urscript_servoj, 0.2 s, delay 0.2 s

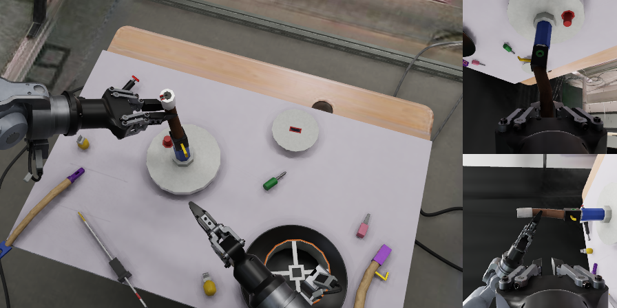R joints -39 54 -50 104 122 11 -19, 357 163 199, 51 86 -1, 0 -2 -100, 16. L joints -50 -19 125 -92 93 17 -30, 512 265 210, 54 -69 -49, 74 67 -13, 20. Camera 156 30 983, 37 12 -92, 32 -95 0
servoj([-0.6764, 0.9465, -0.8754, 1.8135, 2.1238, 0.1982, -0.3377]) # right
rq_move(209) # right
servoj([-0.8811, -0.3401, 2.1895, -1.6121, 1.6283, 0.3022, -0.5253]) # left
rq_move(198) # left

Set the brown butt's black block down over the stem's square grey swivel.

rq_move(208) # right
servoj([-0.8749, -0.3383, 2.1862, -1.6081, 1.6251, 0.3061, -0.5316]) # left
rq_move(147) # left
